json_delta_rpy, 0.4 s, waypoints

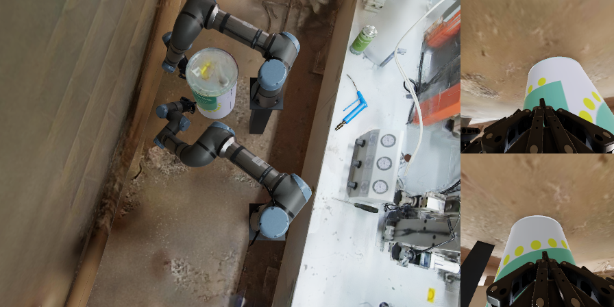R -404 407 -436, 48 44 -76, -66 75 3, 0. L -420 553 -423, 40 -53 -75, 78 62 -2, 0. Camera -165 -284 1435, 0 20 -98, 100 2 0

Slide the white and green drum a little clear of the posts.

{"right": {"position": {"x": 13.7, "y": 5.7, "z": 6.5}, "rotation": {"roll": -0.1, "pitch": -0.1, "yaw": -1.2}}, "left": {"position": {"x": 13.4, "y": 1.6, "z": 3.8}, "rotation": {"roll": -0.2, "pitch": -0.3, "yaw": 0.2}}}
